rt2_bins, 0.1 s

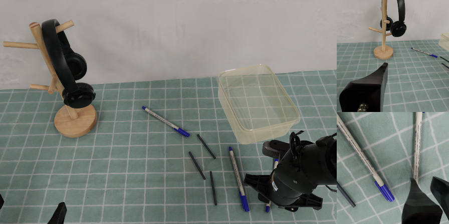R 242 -173 29, 10 -8 -99, -39 -92 3, 25. L 177 270 213, 93 -14 -33, -15 -99 -1, 100. Camera 35 38 641, 60 2 -80, -1 -100 -4

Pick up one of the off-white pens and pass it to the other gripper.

0 129 128 126 128 128 128 194 128 128 128 128 128 128 0
